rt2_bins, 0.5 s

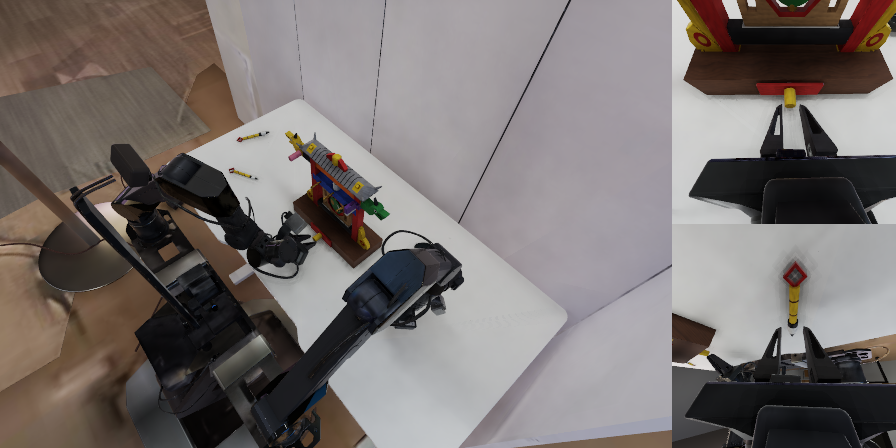R 328 -315 53, -27 21 -94, -60 -80 -1, 31. L 325 -9 31, 85 1 -53, 1 -100 0, 25. Camera 30 -471 900, 37 43 -82, 76 -65 0

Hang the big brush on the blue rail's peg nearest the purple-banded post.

0 125 131 118 123 119 131 178 128 128 128 128 128 128 189
